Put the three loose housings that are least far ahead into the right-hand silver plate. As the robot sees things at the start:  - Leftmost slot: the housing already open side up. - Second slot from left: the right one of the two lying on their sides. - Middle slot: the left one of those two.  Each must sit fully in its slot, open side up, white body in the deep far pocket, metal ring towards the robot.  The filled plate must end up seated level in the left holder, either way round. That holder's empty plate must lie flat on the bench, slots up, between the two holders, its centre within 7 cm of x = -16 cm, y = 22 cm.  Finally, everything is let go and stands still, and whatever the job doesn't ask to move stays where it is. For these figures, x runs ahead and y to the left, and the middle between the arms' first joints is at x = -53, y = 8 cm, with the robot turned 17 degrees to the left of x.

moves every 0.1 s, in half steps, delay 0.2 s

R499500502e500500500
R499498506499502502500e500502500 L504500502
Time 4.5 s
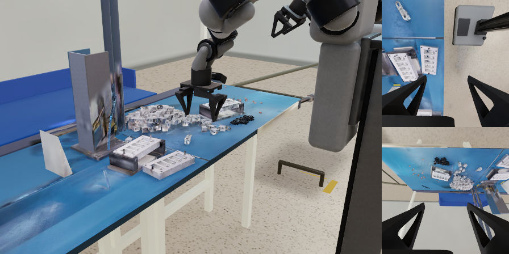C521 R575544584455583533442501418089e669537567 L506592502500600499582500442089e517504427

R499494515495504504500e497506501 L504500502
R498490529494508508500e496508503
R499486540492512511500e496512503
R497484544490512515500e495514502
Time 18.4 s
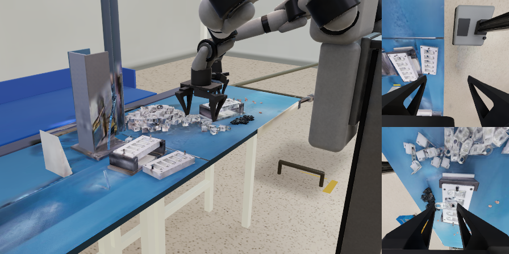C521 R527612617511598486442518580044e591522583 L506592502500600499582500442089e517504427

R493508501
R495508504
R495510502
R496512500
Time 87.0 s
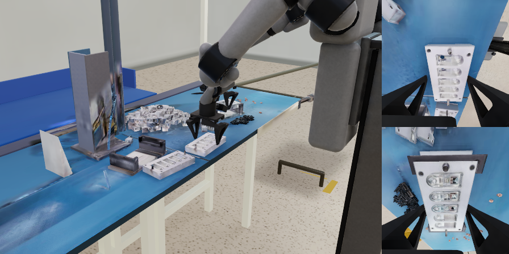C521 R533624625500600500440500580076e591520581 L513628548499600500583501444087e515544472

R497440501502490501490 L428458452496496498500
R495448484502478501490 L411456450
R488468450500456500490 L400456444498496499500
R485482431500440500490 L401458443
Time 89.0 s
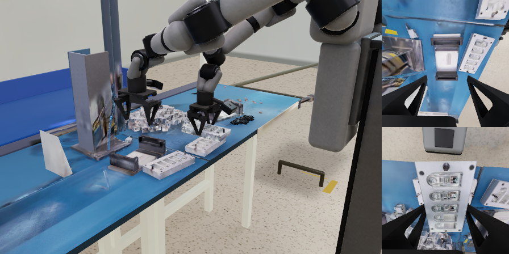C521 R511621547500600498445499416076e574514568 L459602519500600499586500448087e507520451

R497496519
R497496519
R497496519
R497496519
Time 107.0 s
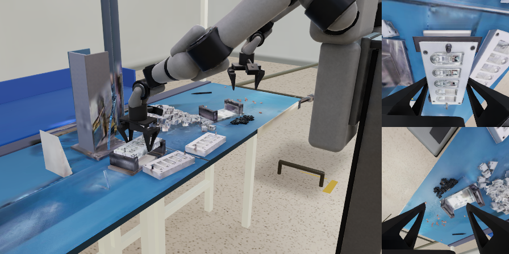C521 R553599605500600500401500490086e616491583 L459624518500600499586500450076e509534455

L496504495
L497502496
L497500496
L497500496
L497500496
L497500496
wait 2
L498498499500498500514
L498498499500500500512
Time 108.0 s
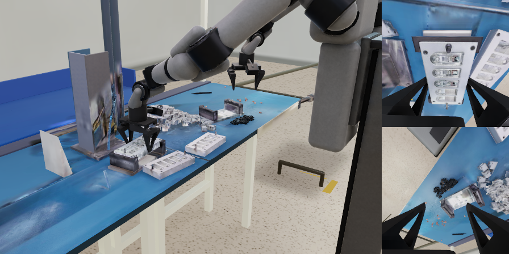C521 R553599605500600500401500490086e616491583 L459624518500600499586500450076e509535455

L498500499500500500511
hold
L501496498
L501490498
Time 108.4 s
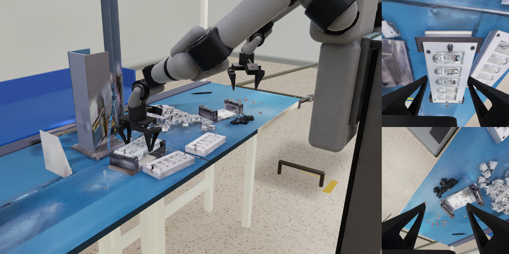C521 R553599605500600500401500490086e616491583 L459624519500600500587500450086e509534455

L504472497
L506458494
L513442484
L519432476
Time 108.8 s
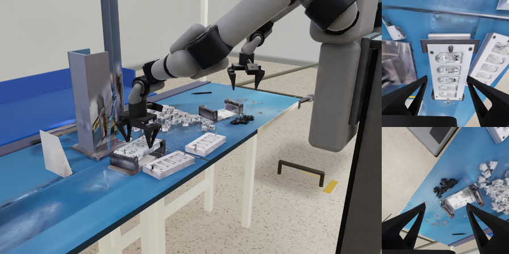C521 R553599605500600500401500490086e616491583 L459618520499600501586502449086e509531453

L521432473
L521436470
L519458474
L515474481
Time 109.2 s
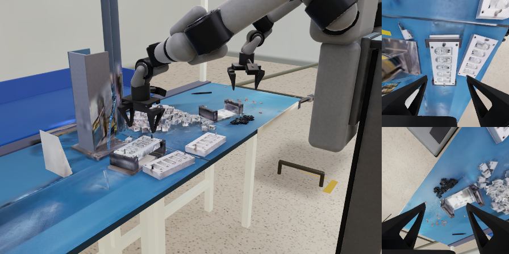C521 R553599605500600500401500490086e616491583 L463604517499600502586502449086e508524447

L510492485
L510502490
L506504492
L506504492
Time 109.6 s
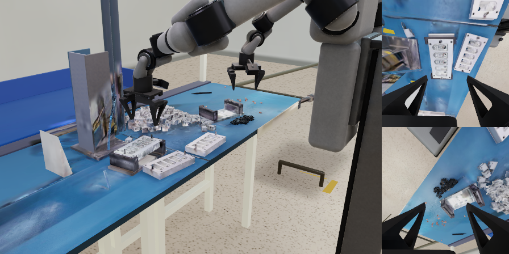C521 R553599605500600500401500490086e616491583 L464601516498600501586502449086e508520444

L506504492
L506504492
L505504496
hold
hold
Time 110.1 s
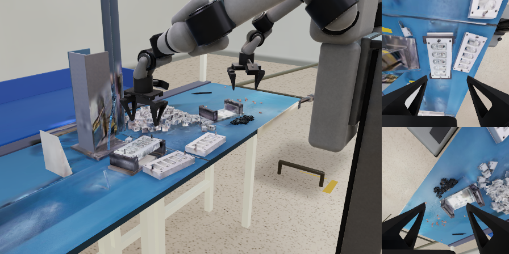C521 R553599605500600500401500490086e616491583 L464601515499600500586501449086e508520444

hold
hold
hold
hold
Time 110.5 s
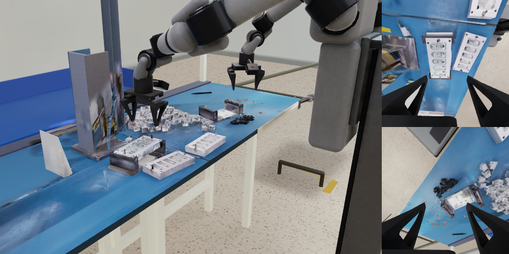C521 R553599605500600500401500490086e616491583 L465601515499600500586500450086e508520444

hold
hold
hold
hold
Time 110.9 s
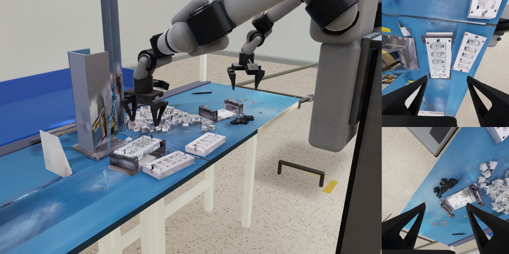C521 R553599605500600500401500490086e616491583 L465601515500600500586500450086e508520444

hold
hold
hold
hold
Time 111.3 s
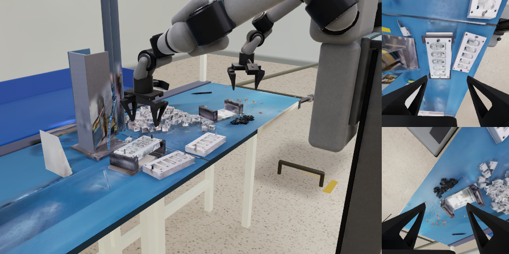C521 R553599605500600500401500490086e616491583 L465601515500600500586500450086e508520444

done
